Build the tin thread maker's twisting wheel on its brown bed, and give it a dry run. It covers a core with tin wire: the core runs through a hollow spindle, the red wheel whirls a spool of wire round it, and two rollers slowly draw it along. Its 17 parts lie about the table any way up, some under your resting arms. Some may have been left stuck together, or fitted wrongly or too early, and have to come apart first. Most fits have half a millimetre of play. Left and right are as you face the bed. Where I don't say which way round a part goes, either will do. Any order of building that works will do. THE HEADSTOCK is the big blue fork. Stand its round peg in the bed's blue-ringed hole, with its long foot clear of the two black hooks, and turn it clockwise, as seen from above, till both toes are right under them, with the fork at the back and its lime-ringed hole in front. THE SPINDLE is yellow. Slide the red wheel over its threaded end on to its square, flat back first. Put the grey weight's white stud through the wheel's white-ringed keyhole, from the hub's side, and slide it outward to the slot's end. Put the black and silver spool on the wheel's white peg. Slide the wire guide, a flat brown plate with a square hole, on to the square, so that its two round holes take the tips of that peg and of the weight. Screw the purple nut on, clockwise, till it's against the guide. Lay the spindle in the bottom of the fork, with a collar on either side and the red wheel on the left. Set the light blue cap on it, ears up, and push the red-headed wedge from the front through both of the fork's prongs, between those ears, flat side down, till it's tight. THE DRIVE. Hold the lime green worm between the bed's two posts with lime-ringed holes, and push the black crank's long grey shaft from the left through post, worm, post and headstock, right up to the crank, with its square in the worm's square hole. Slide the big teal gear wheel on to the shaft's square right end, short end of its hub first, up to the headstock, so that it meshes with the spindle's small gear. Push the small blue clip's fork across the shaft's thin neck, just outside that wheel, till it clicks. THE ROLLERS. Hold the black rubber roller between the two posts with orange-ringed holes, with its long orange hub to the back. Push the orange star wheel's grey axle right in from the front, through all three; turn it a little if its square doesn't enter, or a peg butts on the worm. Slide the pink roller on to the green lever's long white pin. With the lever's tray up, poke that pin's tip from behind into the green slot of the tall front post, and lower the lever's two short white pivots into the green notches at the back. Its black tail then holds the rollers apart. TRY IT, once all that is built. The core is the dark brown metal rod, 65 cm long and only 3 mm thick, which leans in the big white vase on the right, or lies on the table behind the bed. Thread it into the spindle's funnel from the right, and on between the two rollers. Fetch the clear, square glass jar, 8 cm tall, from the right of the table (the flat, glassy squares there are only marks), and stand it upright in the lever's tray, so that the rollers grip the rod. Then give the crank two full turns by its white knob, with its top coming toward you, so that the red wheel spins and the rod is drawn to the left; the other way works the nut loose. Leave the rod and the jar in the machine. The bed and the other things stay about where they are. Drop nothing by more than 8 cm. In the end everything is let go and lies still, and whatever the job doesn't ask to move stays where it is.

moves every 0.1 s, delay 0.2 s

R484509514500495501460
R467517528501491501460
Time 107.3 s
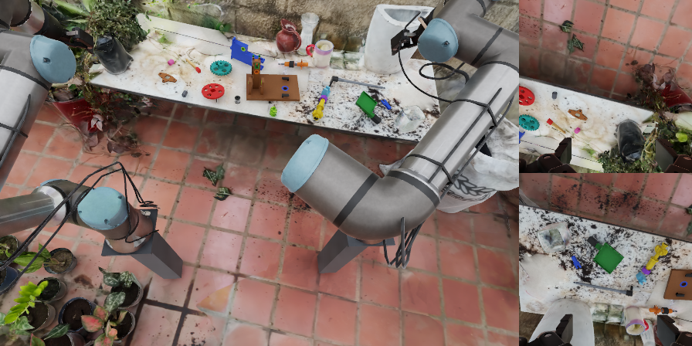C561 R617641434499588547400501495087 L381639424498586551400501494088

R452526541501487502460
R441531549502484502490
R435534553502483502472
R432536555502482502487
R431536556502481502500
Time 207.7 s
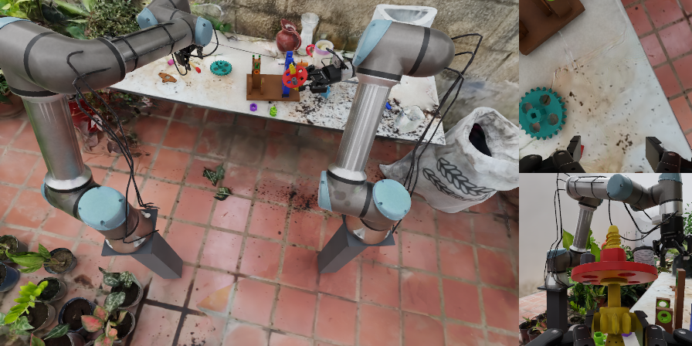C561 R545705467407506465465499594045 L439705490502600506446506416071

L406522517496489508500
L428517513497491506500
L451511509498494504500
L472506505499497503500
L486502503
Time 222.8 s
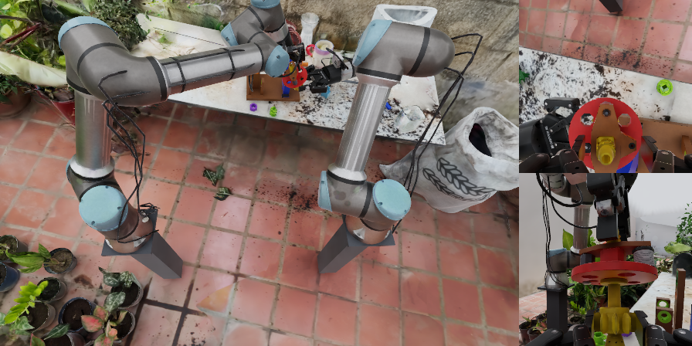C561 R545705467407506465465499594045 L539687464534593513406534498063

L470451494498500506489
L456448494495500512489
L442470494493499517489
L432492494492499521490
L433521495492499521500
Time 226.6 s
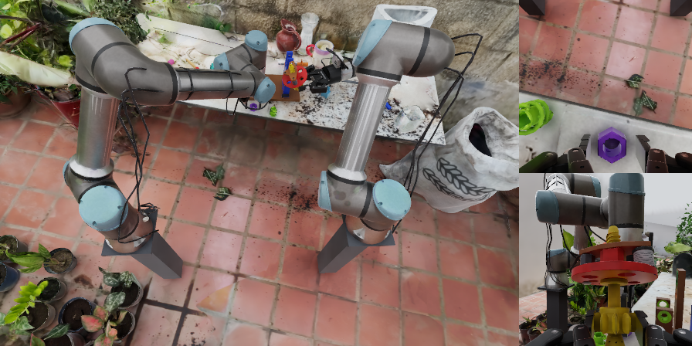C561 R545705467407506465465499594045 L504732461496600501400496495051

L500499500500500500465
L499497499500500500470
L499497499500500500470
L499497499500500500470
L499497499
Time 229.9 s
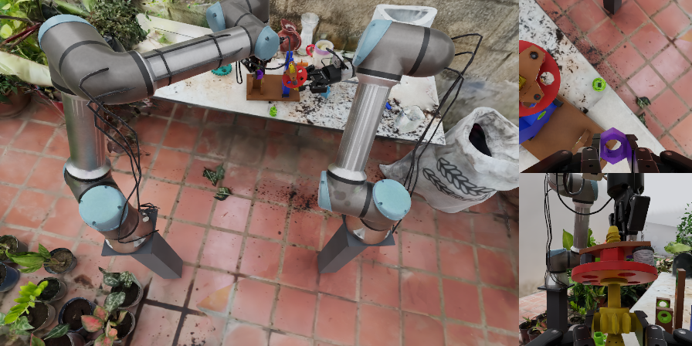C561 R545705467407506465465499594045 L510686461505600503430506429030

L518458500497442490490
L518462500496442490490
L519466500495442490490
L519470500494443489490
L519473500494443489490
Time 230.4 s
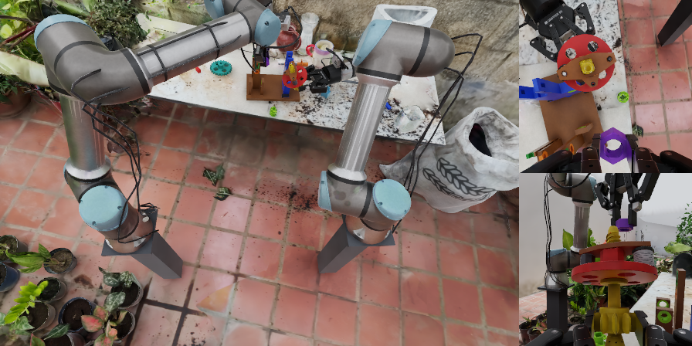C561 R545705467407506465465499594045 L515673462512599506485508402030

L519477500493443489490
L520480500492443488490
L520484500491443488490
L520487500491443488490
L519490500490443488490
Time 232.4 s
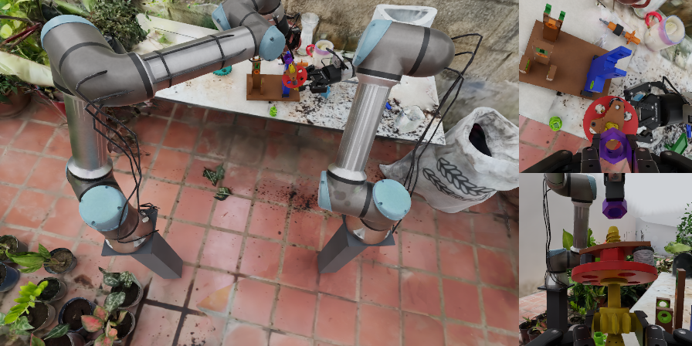C561 R545705467407506465465499594045 L535674463535593514588462528030

L501504500
L500503500
L500503500
L500502499
hold
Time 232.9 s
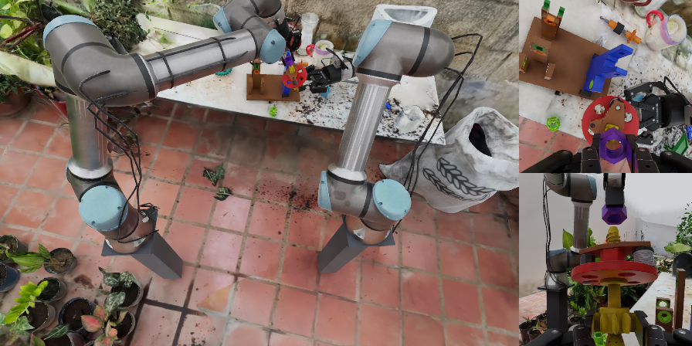C561 R545705467407506465465499594045 L536675463536592514588462528030

hold
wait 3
L501502501499500501490
L503505501
L504509501499501501490
L505511502
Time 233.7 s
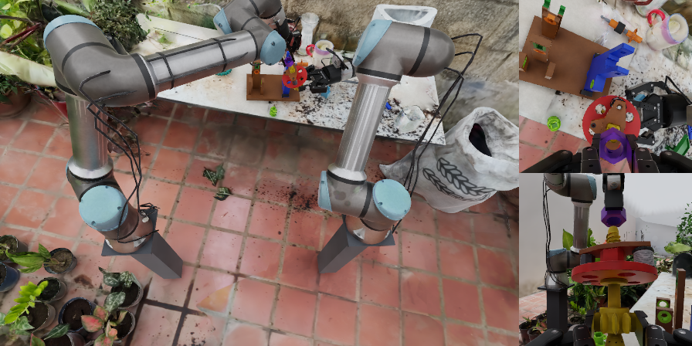C561 R545705467407506465465499594045 L536676463535593513588463528030

L505511501
L505509501
L504507501
L503506501
L502506501
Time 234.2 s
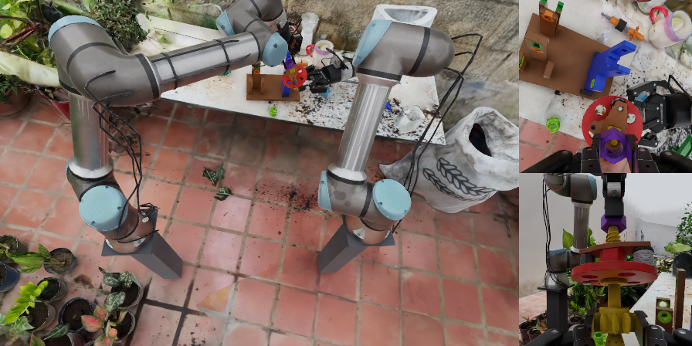C561 R545705467407506465465499594045 L537678463535593513589463528030

L502506501
L502505501
L502505500
L502504500
L501503500
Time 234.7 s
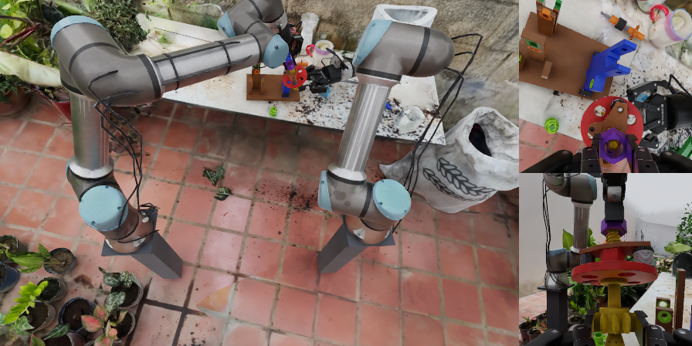C561 R545705467407506465465499594045 L537680464535593513589463528030

L501503500
L501502500
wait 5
L500500500506518503490
L500501500513535505490
L500501500519552507490
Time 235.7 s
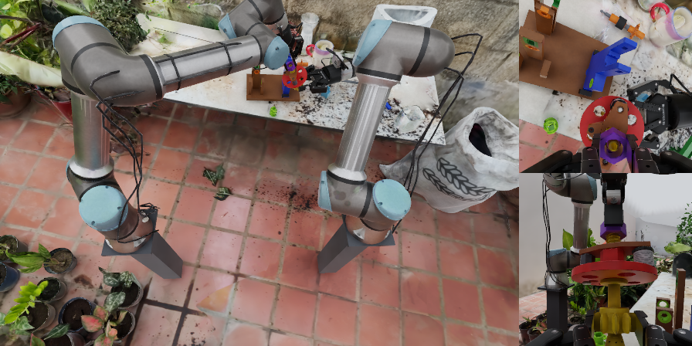C561 R545705467407506465465499594045 L538681464535593512589463527030

L501501501523563509490
L501502501525569509490
L501503501526571509490
L501503501527572509490
L501502501527573509490
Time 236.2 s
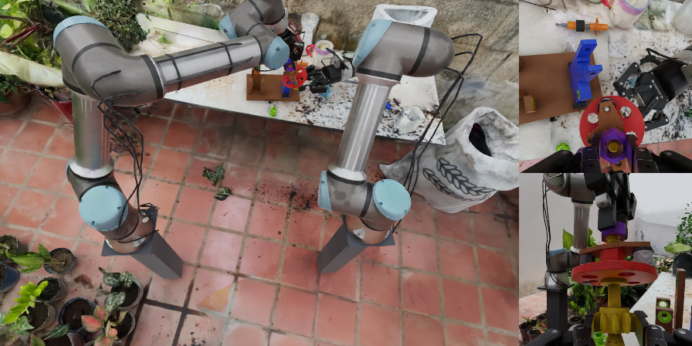C561 R545705467407506465465499594045 L538682464534593512589472465030

L501503501527573509490
L501503501527573510490
L501503501527573510490
L500503501527573510490
L500503500527573510490
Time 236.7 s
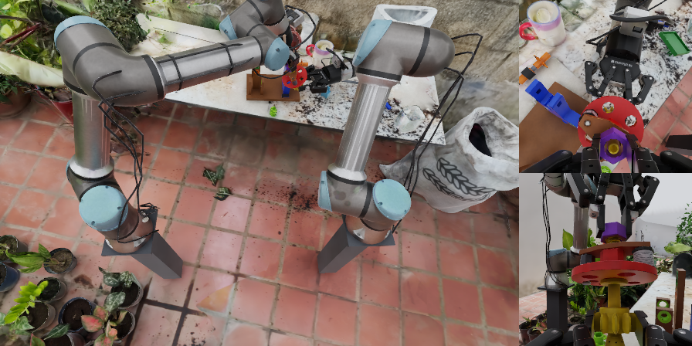C561 R545705467407506465465499594045 L539682464534593512539498408030

L500502500527574509490
L500502500527574509490
L500502500527574509490
L500502500527573509490
L500502500527573510490
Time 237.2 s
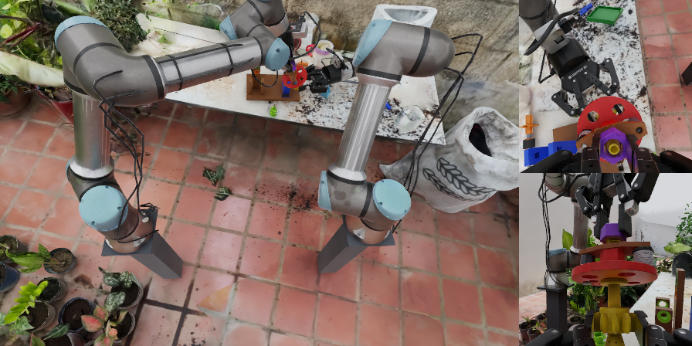C561 R545706467407506465465499594045 L539682464534593512463525410030

L500502500527573510490
L500502500527573510490
L500502500527573510490
L500502500527573510490
L500501500527573510490
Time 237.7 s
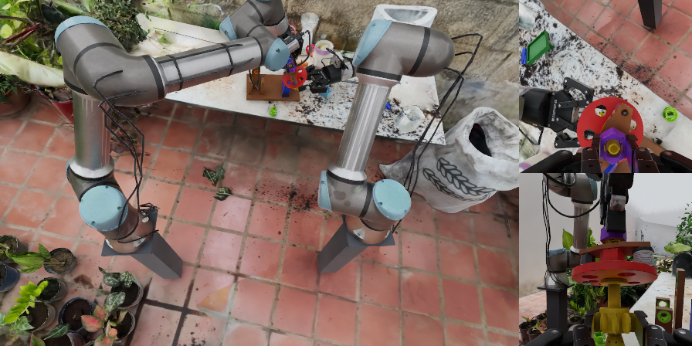C561 R545706467407506465465499594045 L539683464534593512412537471030

L500501500527574510490
L500501500527574510490
L499501501527574510490
L499501501527573510490
L499501501527573509490
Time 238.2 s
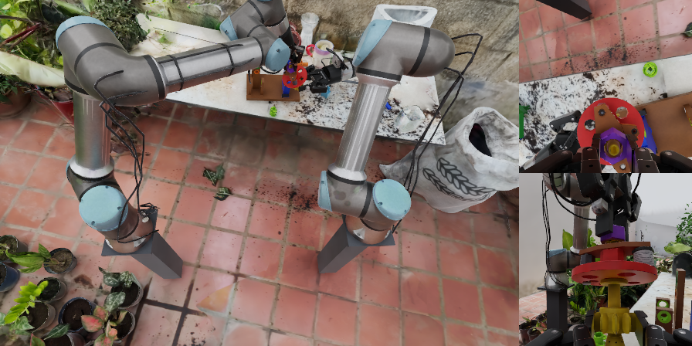C561 R545705467407506465465500594045 L539683464534593512417524550030

L500501501527573509490
L500501500527573509490
L500501500527573509490
L500501500527573510490
L500501500527573510490
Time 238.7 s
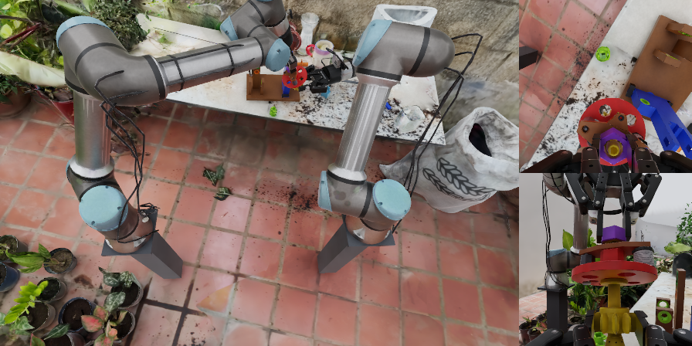C561 R545705467407506465465500594045 L539683464534593512476496597030

L500501500527573510490
L500502501527574510490
L501502501527574510490
L501502501527574510490
L501502500527573509490
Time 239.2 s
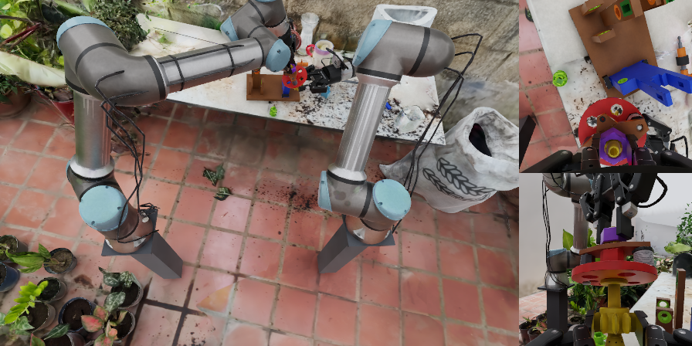C561 R545705467407506465465499594045 L539684464534593512551471581030

L501502500527573509490
L501502500527573509490
L500502500527573510490
L499502500527573510490
L499501499527573510490
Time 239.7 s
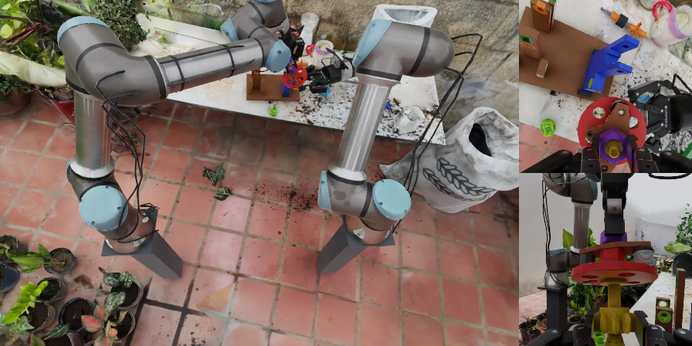C561 R545706467407506465465499594045 L539684464535593513592464512030

L499501499527574510490
L499501499527574510490
L499501500527574510490
L499500500527573510490
L499500500527573510490
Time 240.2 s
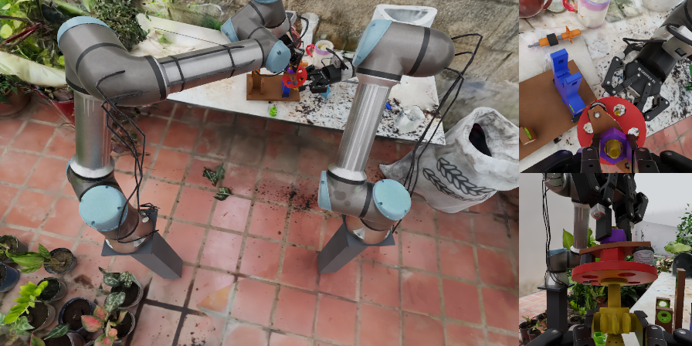C561 R545706467407506465465499594045 L539684464534593512574481435030

L499501500527573510490
L499501500527573510490
L500502500527573510490
L500502500527573509490
L500500500500500500490
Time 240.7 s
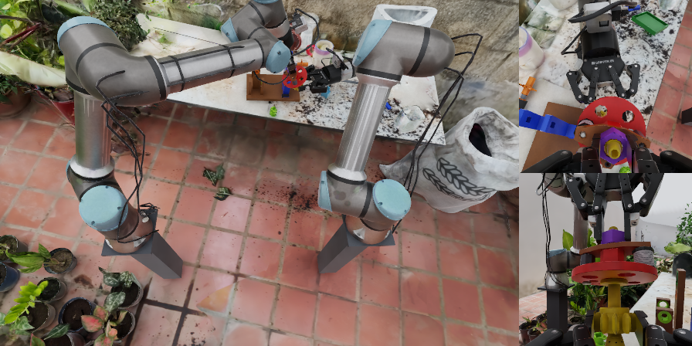C561 R545705467407506465465500594045 L539684464534593513508511401030

L500500500500500500490
L500500500495485498490
L500499500494483498490
L500499500496489499490
L500499500498494499490
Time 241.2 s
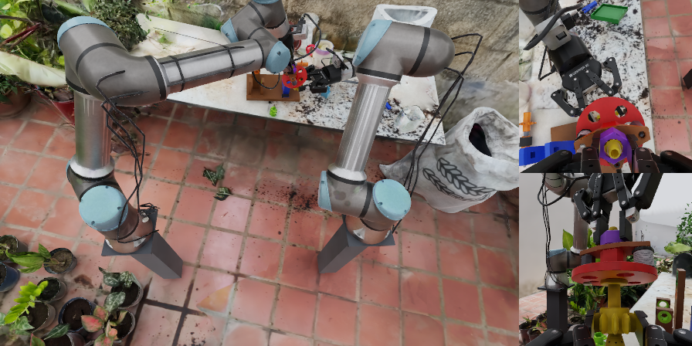C561 R545705467407506465465499594045 L540685464534593512487518402030

L500499500499497500490
L500499500
hold
hold
hold
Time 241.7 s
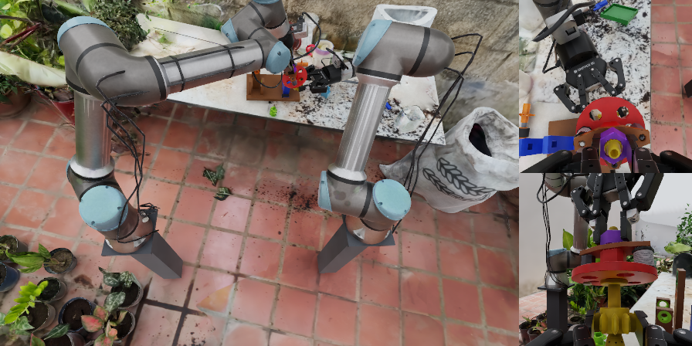C561 R545705467407506465465499594045 L540685464534593513492516402030

hold
L500500501500500500514
L500500501500500500514
L500500501500500500514
L500500501500500500514
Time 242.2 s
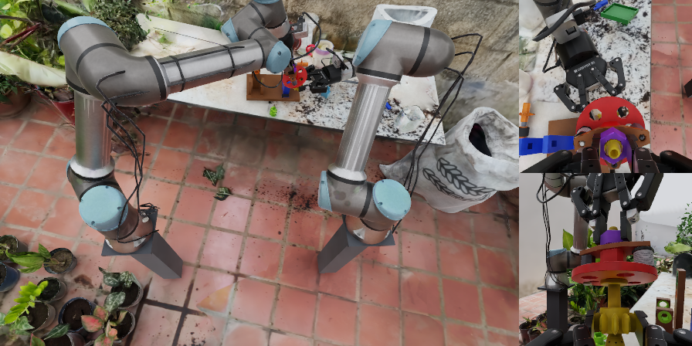C561 R545705467407506465465499594045 L539685464534593512492516402030

L500500500500500500508
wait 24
L497493499
L495486499
L486474499500498500500
L479463499499495500500
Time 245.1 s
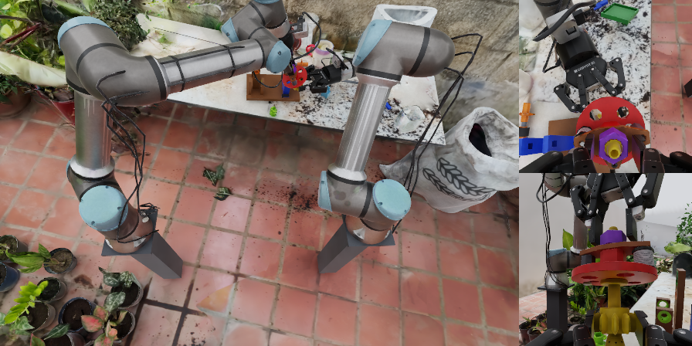C561 R545705467407506465465499594045 L539684464534593512492516402044

R500481491 L462476510498482502500
R501461482500499499490 L448492521496468503500
R501442476499494490490 L437509531495457504500
R502430473498488482490 L429523537494450505500
R503428480498485470490 L425529541495446504500
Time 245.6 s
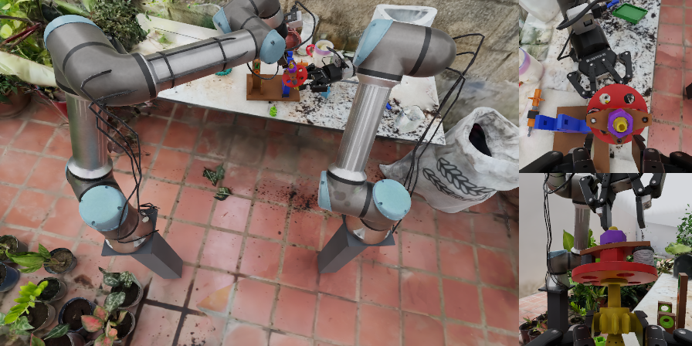C561 R545700465407507464464500593045 L529678467530594516509514401044

R502430487498483460490 L424532542496444504500
R503441501501487453490 L423533543498443503500
R503452513503492448490 L422533543499443503500
R502466528506500447490 L422533543500443502500
R502477540510506447490 L422534543501444502500
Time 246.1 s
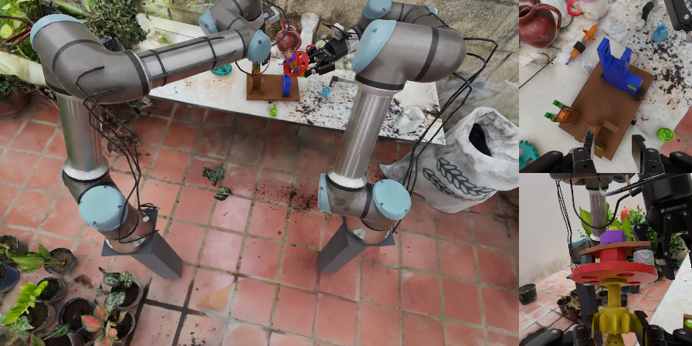C561 R546680460422537450453517586045 L507686479514596524561511422044

R501489552513514449490 L422536543503444501500
R501498560517519451490 L422536543504444501500
R500508568519523457490 L422536542506444501500
R499515574521526463490 L422535543507445501500
R498521569517520474490 L422536543509445500500
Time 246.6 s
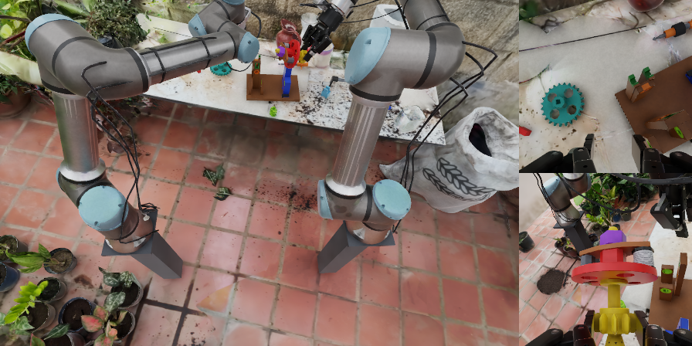C561 R547677474450578463474527593045 L484696492496595530594513469044

R498526562512515484490 L422536543510446500500
R497529544507508491490 L422536542512446500500
R498531528503504496490 L422536542513446500500
R498524516501502498490 L423535542515447500500
R498517508 L423534543516448500500
